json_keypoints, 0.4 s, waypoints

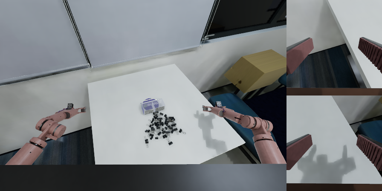R 577 -464 66, 74 -1 -67, -1 -100 1, 81. L 571 453 63, 74 1 -67, 3 -100 2, 81. Base. Camera 59 0 780, 66 0 -75, 0 -100 -1
{"right": {"points": [487.9, -462.4, 146.1, 577.4, -412.9, 65.3, 576.6, -514.2, 66.0]}, "left": {"points": [481.9, 451.6, 143.8, 572.2, 402.3, 64.0, 569.3, 503.4, 62.4]}, "base": [0.0, 0.0, 0.000]}

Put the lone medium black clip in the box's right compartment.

{"right": {"points": [459.0, -425.9, 170.6, 534.8, -377.7, 78.4, 540.0, -470.7, 81.1]}, "left": {"points": [484.8, 425.3, 164.0, 571.7, 377.9, 83.1, 564.1, 465.1, 71.9]}}
